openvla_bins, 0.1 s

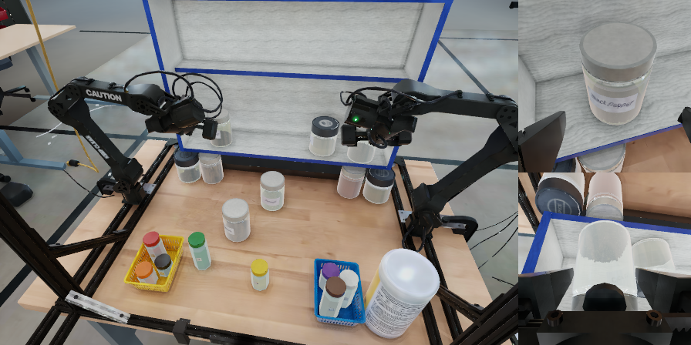R 314 -91 837, 4 13 99, -100 1 4, 77. L -178 -148 905, 37 -11 92, 91 26 -33, 79. Camera 740, -2 -75 -66

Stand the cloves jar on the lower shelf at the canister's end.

128 128 129 128 129 129 182 128 128 128 128 128 128 255
